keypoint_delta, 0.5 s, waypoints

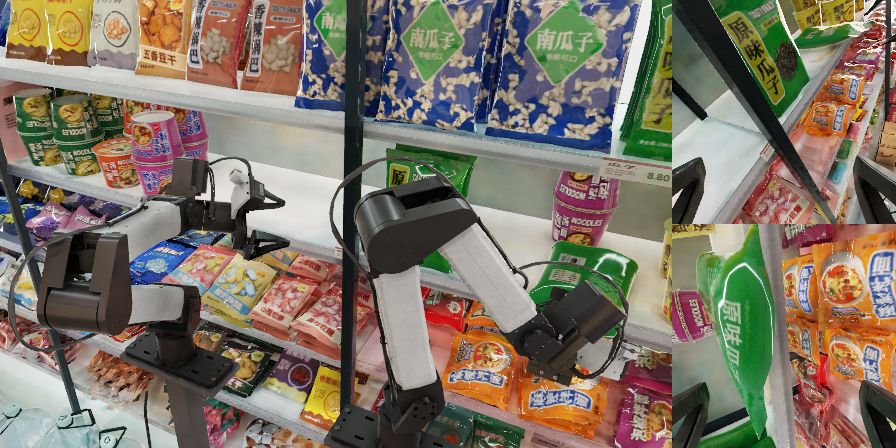R 384 583 711, 44 45 77, -27 89 -37, 98. L -106 475 899, 94 22 25, 15 38 -91, 97. Camera 605, 0 47 88, 100 0 0

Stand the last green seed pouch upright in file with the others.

R505491501503493501507502496 L500500500501502496499498504
